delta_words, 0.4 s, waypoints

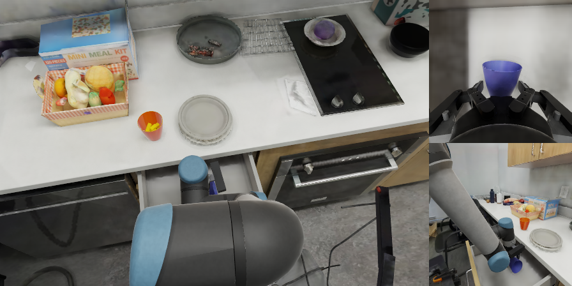R -47 1020 407, 4 99 16, 26 15 -95, 85. Camera 891, 0 86 51, 100 0 0

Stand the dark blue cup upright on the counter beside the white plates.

R right 10 up 2 away 3 tipnear 9 tipleft 26 open 1
